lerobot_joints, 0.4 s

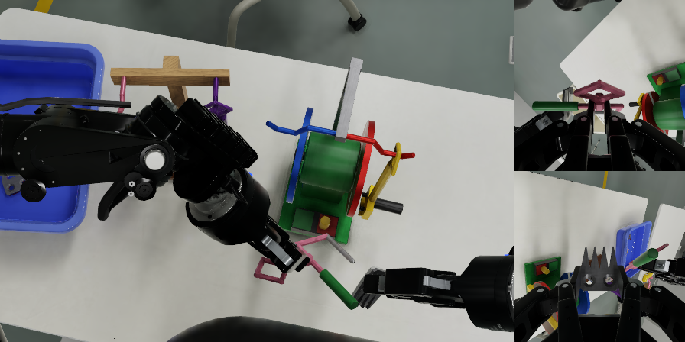R joints 76 -64 -5 115 -32 34 -8, 238 -81 320, -2 73 -68, -15 67 72, 46. L joints -89 39 -8 -114 34 -41 27, 244 29 330, -8 -57 -82, 56 66 -51, 14. Camera 78 32 1034, 35 9 -93, 25 -97 0
{"right_j1.pos": 76.4, "right_j2.pos": -63.5, "right_j3.pos": -5.2, "right_j4.pos": 115.3, "right_j5.pos": -32.4, "right_j6.pos": 34.3, "right_j7.pos": -8.0, "right_grip.pos": 52, "left_j1.pos": -88.6, "left_j2.pos": 39.4, "left_j3.pos": -8.5, "left_j4.pos": -114.0, "left_j5.pos": 33.7, "left_j6.pos": -41.1, "left_j7.pos": 27.1, "left_grip.pos": 15}

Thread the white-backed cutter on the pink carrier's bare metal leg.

{"right_j1.pos": 76.2, "right_j2.pos": -60.1, "right_j3.pos": -5.1, "right_j4.pos": 113.3, "right_j5.pos": -32.4, "right_j6.pos": 33.2, "right_j7.pos": -8.2, "right_grip.pos": 0, "left_j1.pos": -90.1, "left_j2.pos": 38.8, "left_j3.pos": -8.2, "left_j4.pos": -114.4, "left_j5.pos": 34.9, "left_j6.pos": -41.4, "left_j7.pos": 27.4, "left_grip.pos": 0}
